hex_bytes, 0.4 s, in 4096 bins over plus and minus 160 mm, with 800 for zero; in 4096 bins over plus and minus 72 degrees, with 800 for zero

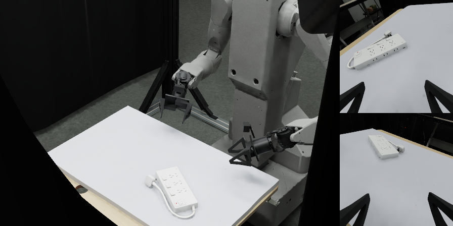R 10 1249 1838, -21 29 -93, -97 -16 17, 89. L 229 1240 1576, -93 38 -3, 6 24 97, 89. Base. Camera 1343, 0 55 83, 100 0 0

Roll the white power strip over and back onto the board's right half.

8CB69B9C88F780081102B83171491567F809850034800800800
